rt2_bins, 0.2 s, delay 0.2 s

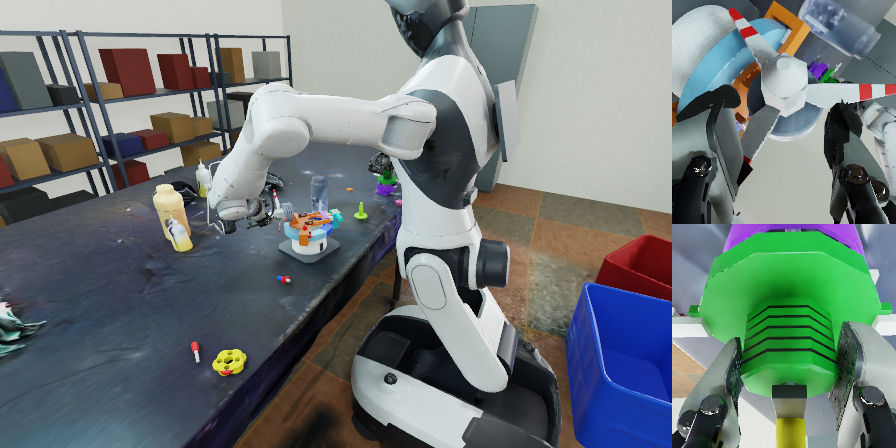R 349 -520 102, -6 -26 -96, 98 -20 -1, 50. L 442 250 185, 25 -78 -58, 55 -38 75, 46. Camera -279 985 684, 46 -75 -47, -85 -53 0

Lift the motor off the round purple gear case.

0 129 130 129 128 128 129 239 128 128 128 128 128 128 157
